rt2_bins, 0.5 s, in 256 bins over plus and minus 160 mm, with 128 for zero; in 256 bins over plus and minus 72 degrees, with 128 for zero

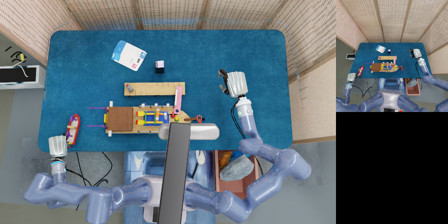R 500 -201 331, 19 65 -74, 88 23 42, 29, tips -33 83 130, -32 134 132, -28 83 92, -42 84 79, -72 98 93. L 195 548 83, 10 8 -99, 99 9 10, 35, tips 18 77 125, 15 135 127, 15 85 84, 29 85 71, 58 99 87. Camera 167 9 1422, 17 1 -99, 6 -100 0

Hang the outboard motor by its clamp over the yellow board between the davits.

0 128 128 128 128 128 128 161 128 128 128 128 128 128 128 128 128 128 128 128 128 128 128 129 128 130 129 133 128 255 128 128 128 128 128 128 128 128 128 128 128 128 128 128 128
